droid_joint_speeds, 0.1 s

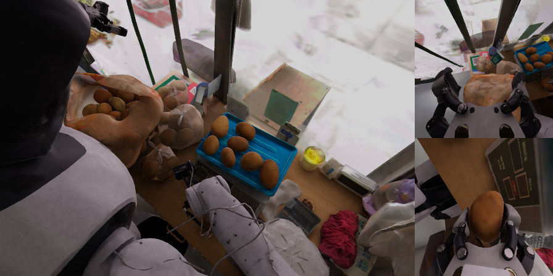R joints -23 -26 -2 -133 -31 8 61, 258 -131 120, 14 30 -94, 91 -41 0, 66. L joints 65 -22 -106 -121 11 12 -74, 460 350 489, 79 -21 -57, -26 -97 1, 120. Camera 60 -326 958, 42 33 -85, 61 -79 0

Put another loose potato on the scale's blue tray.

[0.27, -0.01, 0.31, 0.07, 0.42, 0.04, 0.23, 0.79, 0.00, 0.00, 0.00, 0.00, 0.00, 0.00, 0.00, 0.00]
